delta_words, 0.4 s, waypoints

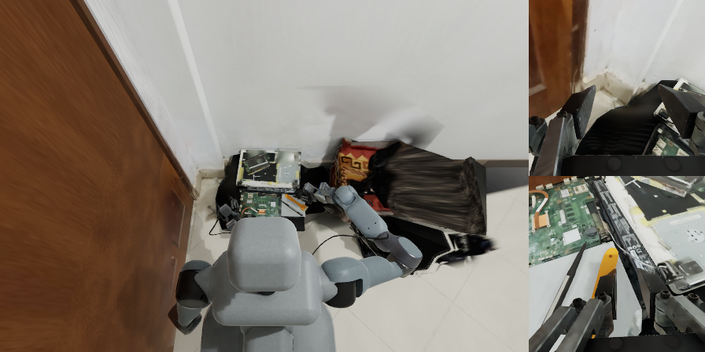R 129 1368 613, -71 62 32, 38 -4 92, 23. L -234 1268 546, -46 31 83, 80 -27 54, 65. Camera 1631, -2 88 47, 100 2 0

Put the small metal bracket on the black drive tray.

R left 3 down 2 away 82 tipnear 4 ccw 26 tipright 10 close 3 L right 0 tipaway 0 close 1
